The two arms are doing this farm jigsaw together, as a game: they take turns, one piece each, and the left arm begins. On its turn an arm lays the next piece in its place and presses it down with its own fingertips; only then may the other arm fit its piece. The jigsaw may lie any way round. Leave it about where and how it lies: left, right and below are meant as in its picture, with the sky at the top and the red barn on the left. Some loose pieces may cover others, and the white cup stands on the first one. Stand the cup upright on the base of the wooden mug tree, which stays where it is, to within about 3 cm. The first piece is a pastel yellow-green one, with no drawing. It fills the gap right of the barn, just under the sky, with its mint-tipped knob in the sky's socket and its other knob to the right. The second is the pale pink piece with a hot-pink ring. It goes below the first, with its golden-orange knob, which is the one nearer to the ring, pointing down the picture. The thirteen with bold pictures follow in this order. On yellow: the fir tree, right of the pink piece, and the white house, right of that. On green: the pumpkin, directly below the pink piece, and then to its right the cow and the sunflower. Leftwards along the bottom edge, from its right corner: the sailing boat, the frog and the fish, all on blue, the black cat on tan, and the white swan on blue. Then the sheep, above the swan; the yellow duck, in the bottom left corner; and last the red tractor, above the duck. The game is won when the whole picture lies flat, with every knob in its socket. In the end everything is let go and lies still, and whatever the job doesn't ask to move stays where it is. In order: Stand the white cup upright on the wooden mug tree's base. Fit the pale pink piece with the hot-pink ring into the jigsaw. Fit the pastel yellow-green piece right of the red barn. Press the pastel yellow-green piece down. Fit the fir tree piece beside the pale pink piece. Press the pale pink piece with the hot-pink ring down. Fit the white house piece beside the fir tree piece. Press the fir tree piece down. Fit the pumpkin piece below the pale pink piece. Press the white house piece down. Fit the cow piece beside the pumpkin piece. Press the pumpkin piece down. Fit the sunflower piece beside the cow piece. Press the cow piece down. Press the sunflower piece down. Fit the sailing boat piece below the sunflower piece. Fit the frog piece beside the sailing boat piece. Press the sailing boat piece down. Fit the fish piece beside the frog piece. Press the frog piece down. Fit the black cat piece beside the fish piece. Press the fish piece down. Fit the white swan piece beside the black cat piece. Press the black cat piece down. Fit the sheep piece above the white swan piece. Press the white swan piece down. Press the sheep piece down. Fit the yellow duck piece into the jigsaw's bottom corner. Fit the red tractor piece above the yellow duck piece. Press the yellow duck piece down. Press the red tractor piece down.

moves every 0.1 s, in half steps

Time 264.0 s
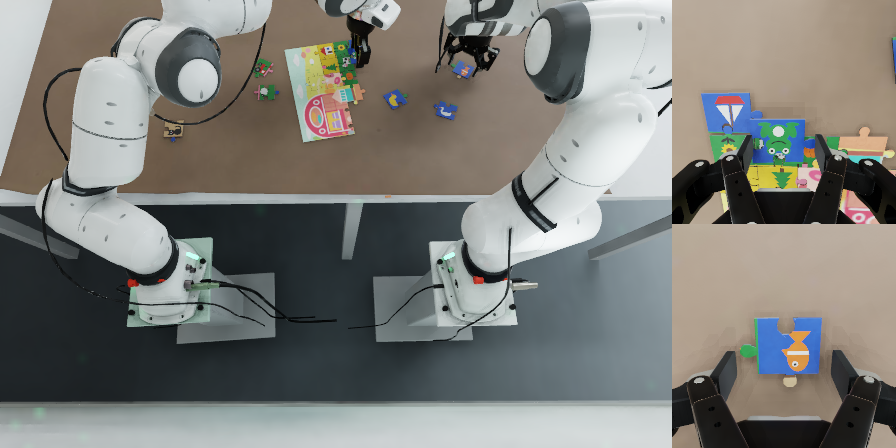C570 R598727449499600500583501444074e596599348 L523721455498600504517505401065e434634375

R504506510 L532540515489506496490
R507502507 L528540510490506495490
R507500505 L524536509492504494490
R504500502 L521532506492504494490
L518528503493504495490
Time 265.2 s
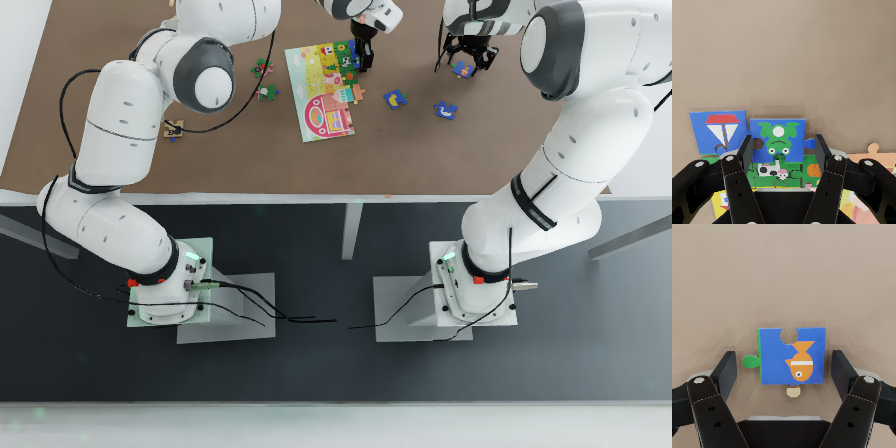C570 R599728451500600500582500443074e596600350 L526727456498600500514500401065e438642377

L509506508
L505496506
L503494503
L501496501
hold
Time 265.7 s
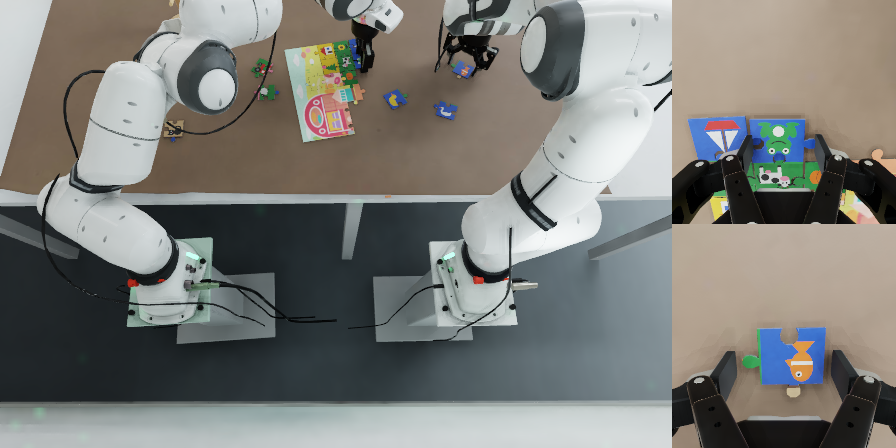C570 R599728451500600500582500443074e596600350 L527728457499600500514500401065e438644377

L501500501
hold
hold
hold
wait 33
R499500501500500500479 L500500500500500500514
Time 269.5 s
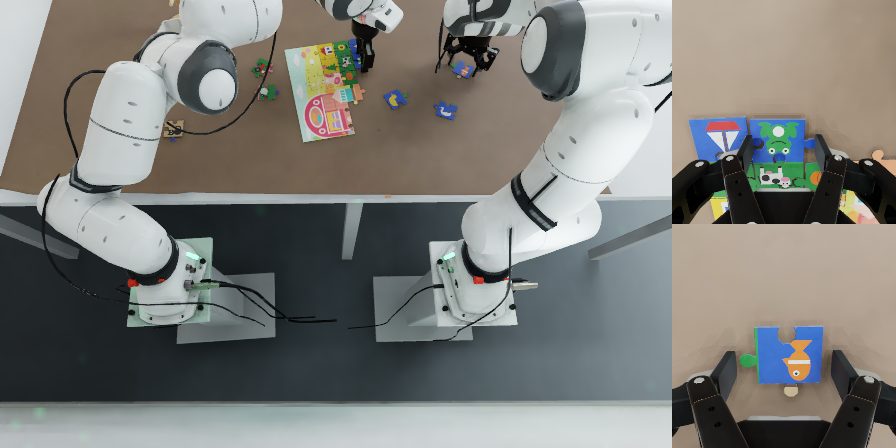C570 R599728450500600500583500444074e596600350 L527728457500600500514500401065e438644377

R499500501500500500479 L500500500500500500509
R499500501500500500479 L500500500500500500509
R500502500500500500492
R500502500500500500492
R500502500500500500492
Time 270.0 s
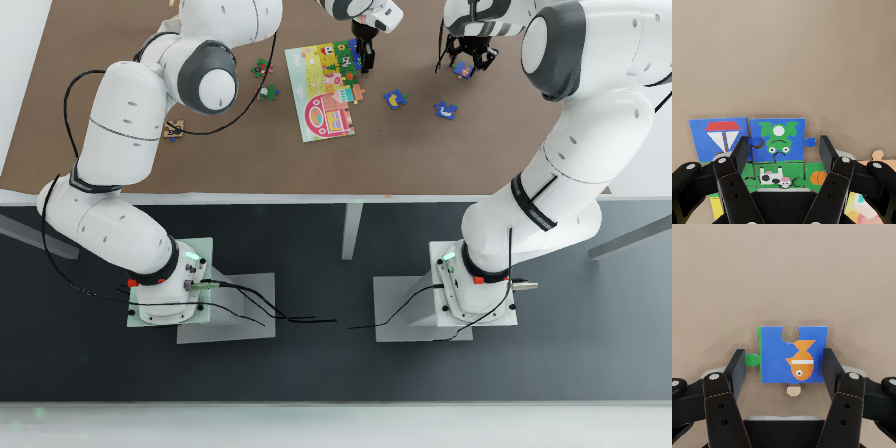C570 R599728450500600500583500444061e596600350 L527728457500600500514500401074e438644377

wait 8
L500488500
L500478500
R499498501 L500472506500492497500
R499494501 L498472510500484497500
R500484500 L495480507499484499460
R500474500 L493488504500488500460
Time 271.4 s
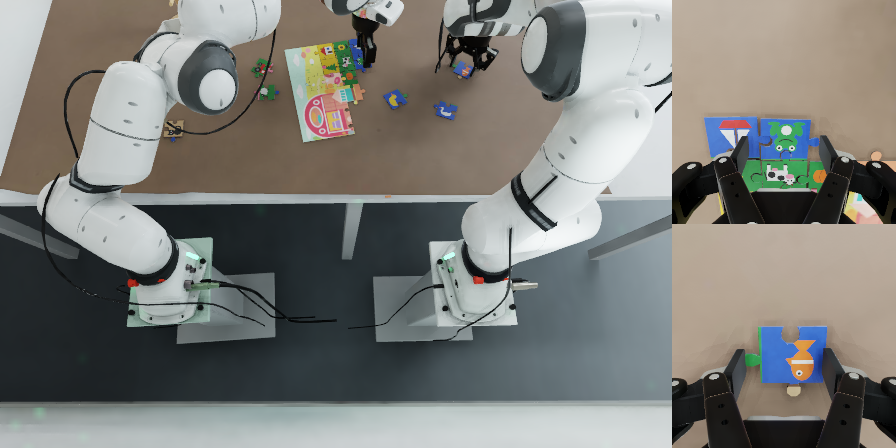C570 R599728451500600500583500444061e596599350 L528725459502600501518500402064e438644377

R500464500 L493498498499492501460
R500456500 L493502495499494501470
R500462497 L495502494499494501487
R500472497 L495506494499494501493
R500482497 L495510494499494501500
